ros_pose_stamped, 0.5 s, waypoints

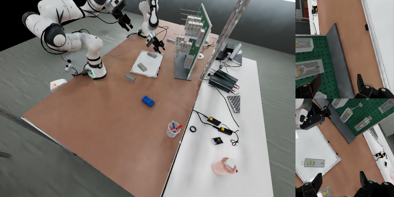R 246 -274 430, 67 19 -72, 73 -37 58, 76. L 459 22 147, 80 -10 -59, -58 9 -81, 71. Camera 851 -1152 876, -24 55 -80, 88 47 6
right_pose: {position: {x: 0.2459, y: -0.2744, z: 0.4297}, orientation: {x: 0.747, y: 0.548, z: 0.352, w: 0.130}}
right_gripper: {position: 0.0762}
left_pose: {position: {x: 0.4585, y: 0.0225, z: 0.1465}, orientation: {x: -0.585, y: 0.673, z: -0.337, w: 0.302}}
left_gripper: {position: 0.0714}

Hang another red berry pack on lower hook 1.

right_gripper: {position: 0.0758}
left_pose: {position: {x: 0.4084, y: 0.0454, z: 0.1408}, orientation: {x: -0.437, y: 0.816, z: -0.231, w: 0.299}}
left_gripper: {position: 0.0717}
